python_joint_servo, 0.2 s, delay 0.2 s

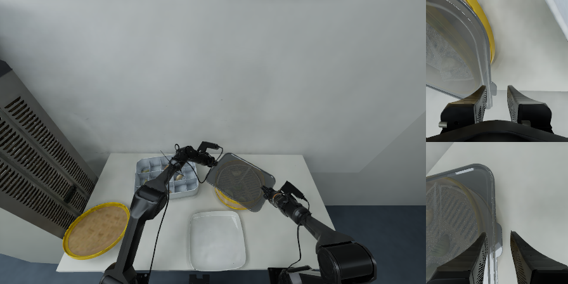R joints 7 82 -35 -31 17 78, 322 -293 93, 56 -8 -83, -59 -74 -32, 27. L joints -22 139 -121 -36 47 24, 519 -27 91, 31 -59 -75, 56 75 -35, 28. Camera -82 17 897, 68 -4 -73, -3 -100 3
right.servo_j([0.119, 1.431, -0.605, -0.543, 0.305, 1.361])
right.gripper.move(0.027)
left.servo_j([-0.377, 2.421, -2.111, -0.633, 0.823, 0.422])
left.gripper.move(0.028)

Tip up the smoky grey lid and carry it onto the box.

right.servo_j([0.117, 1.431, -0.592, -0.541, 0.281, 1.356])
left.servo_j([-0.377, 2.426, -2.103, -0.627, 0.809, 0.417])
